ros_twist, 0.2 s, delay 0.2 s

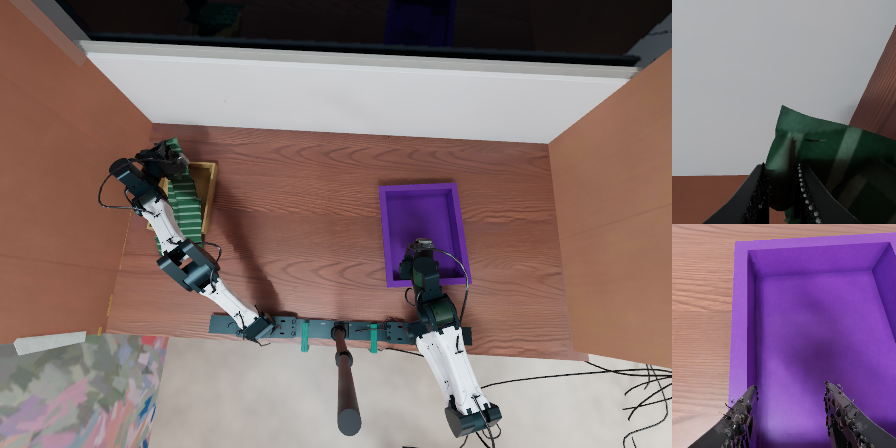R 252 -211 198, 75 2 -66, 3 -100 0, 37. L 552 593 247, 96 -3 -27, -27 -25 -93, 11. Camera 73 19 1164, 26 1 -97, 4 -100 0

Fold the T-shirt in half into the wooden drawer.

right_twist: {linear: {x: 0.000, y: 0.000, z: 0.000}, angular: {x: 0.00, y: 0.00, z: 0.00}}
right_gripper: {position: 0.038}
left_twist: {linear: {x: 0.001, y: 0.000, z: -0.010}, angular: {x: -0.02, y: 0.03, z: 0.00}}
left_gripper: {position: 0.000}
